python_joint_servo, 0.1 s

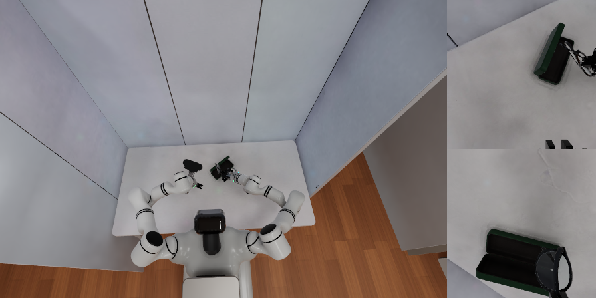R joints 38 89 -131 -89 -136 -40 3, 450 -67 134, 51 43 -74, -76 63 -15, 4. L joints -57 -96 111 107 129 104 -227, 357 88 216, 30 -10 -95, -47 -88 -6, 13. Camera -114 -33 1474, 48 -3 -88, -6 -100 0
right.servo_j([0.664, 1.556, -2.287, -1.550, -2.378, -0.695, 0.057])
right.gripper.move(0.004)
left.servo_j([-0.998, -1.679, 1.940, 1.860, 2.252, 1.816, -3.957])
left.gripper.move(0.013)

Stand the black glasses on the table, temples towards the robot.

right.servo_j([0.599, 1.557, -2.232, -1.523, -2.134, -0.615, 0.078])
right.gripper.move(0.000)
left.servo_j([-1.023, -1.717, 1.957, 1.841, 2.283, 1.821, -4.023])
